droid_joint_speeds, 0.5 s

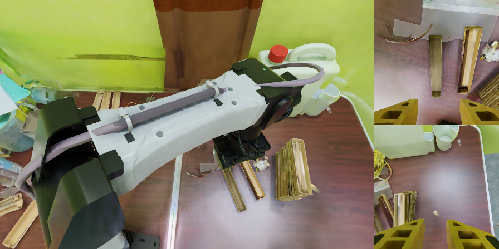R joints -13 76 97 -83 -6 -12, 273 -275 317, 48 1 -88, 1 -100 -1, 19. L joints -47 108 92 -75 5 -73, 230 -31 129, -8 -3 -100, 45 -89 0, 37. Camera 63 30 575, 48 14 -87, 17 -98 -7

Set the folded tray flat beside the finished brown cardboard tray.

done
